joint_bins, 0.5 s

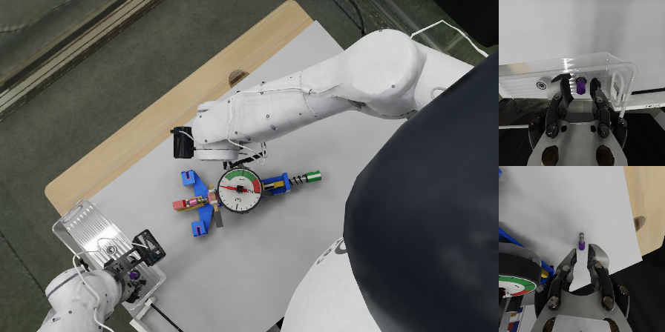R joints -18 -90 -27 -52 -13 16 63, 410 -54 54, 10 -20 -98, 77 -61 20, 20. L joints 36 -36 7 -79 69 -33 -17, 311 318 30, 1 -19 -98, -100 0 -1, 33. Camera 189 84 1082, 14 -12 -98, -63 -78 0

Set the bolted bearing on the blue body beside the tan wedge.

128 128 128 128 128 128 128 42 130 117 129 138 127 128 119 72
